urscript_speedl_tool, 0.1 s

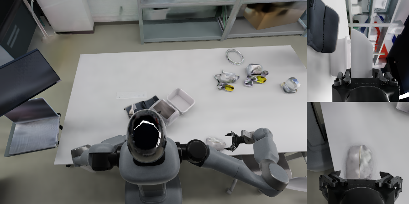R 525 1259 389, -47 87 14, 28 -1 96, 102. L 39 1194 607, 73 0 69, 0 -100 0, 50. Camera 1339, -1 86 51, 100 1 0

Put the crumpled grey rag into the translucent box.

speedl(in_tool([0.011, 0.002, 0.098, 0.00, 0.00, 0.00]), a=5) # right
rq_move(1) # right
speedl(in_tool([0.000, 0.000, 0.000, 0.00, 0.00, 0.00]), a=5) # left
rq_move(237) # left
